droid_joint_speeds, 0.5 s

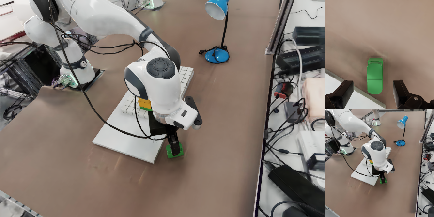R joints -20 47 -4 -77 3 124 -57, 679 -293 78, 0 0 -100, 55 -84 0, 63. Camera 857 -626 722, -33 57 -75, 92 37 -12

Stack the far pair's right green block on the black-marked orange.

[-0.01, 0.12, 0.01, 0.02, 0.00, 0.09, 0.01, 0.02]
